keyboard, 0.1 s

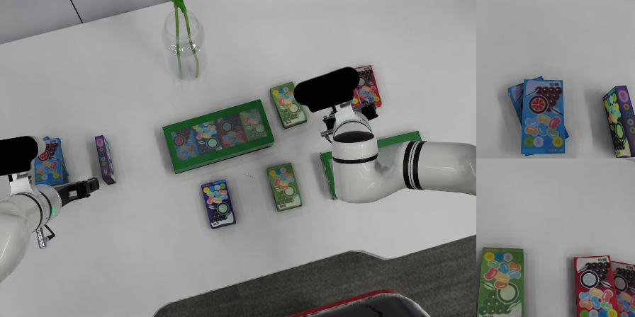R 200 1014 369, 16 84 51, 92 -32 24, 51. L -281 994 226, 5 92 39, 98 -12 15, 60. Camera 1077, 0 96 27, 100 0 0

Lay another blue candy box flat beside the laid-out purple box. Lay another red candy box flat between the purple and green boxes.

R> x1 L> a8 w1 j1
